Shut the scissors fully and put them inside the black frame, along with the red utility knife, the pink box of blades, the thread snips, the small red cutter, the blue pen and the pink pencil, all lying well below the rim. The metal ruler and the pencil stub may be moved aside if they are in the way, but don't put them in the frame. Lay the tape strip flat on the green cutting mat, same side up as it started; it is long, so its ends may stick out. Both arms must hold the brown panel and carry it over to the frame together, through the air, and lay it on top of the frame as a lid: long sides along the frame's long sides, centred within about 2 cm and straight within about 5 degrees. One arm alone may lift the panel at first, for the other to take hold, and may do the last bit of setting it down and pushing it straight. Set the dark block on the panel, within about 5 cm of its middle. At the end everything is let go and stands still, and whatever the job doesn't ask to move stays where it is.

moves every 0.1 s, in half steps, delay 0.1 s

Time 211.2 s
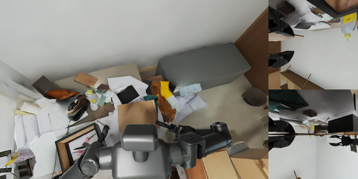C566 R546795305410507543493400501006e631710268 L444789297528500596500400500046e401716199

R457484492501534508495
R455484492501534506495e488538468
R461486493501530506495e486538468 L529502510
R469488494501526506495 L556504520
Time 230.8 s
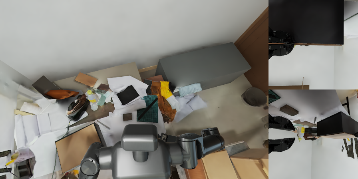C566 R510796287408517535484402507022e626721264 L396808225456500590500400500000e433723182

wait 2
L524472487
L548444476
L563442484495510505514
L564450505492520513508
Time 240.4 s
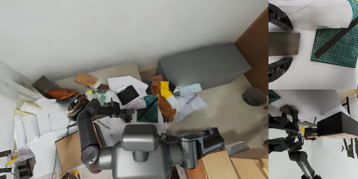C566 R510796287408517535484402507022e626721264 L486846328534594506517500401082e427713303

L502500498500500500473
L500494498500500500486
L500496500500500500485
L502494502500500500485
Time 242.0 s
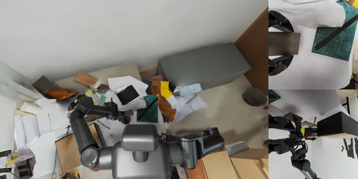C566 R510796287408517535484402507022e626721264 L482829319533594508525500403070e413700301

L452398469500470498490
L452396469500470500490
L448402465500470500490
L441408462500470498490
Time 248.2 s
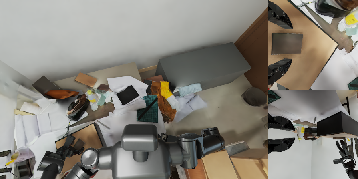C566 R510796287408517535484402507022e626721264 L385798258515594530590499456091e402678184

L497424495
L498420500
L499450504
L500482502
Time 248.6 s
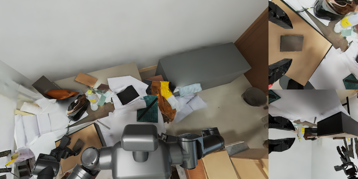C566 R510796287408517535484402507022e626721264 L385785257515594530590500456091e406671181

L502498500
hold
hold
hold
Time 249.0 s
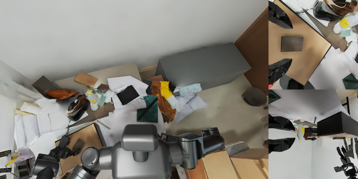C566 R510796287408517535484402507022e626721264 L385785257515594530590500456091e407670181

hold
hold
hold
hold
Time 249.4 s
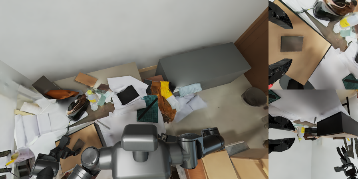C566 R510796287408517535484402507022e626721264 L385785257515594530590500456091e407670181

hold
hold
hold
hold
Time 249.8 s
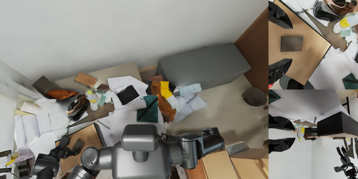C566 R510796287408517535484402507022e626721264 L385785257515594530590500456091e407670180

done
